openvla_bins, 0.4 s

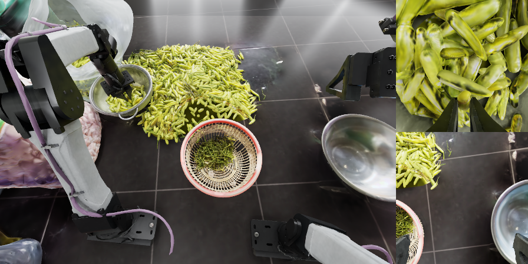R 299 -81 299, 5 -4 100, 100 6 -5, 90. L -277 -135 636, 4 45 89, 81 -54 24, 9. Camera 562, -4 -44 -90

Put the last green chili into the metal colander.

128 128 128 128 128 128 255 128 128 129 128 128 128 90
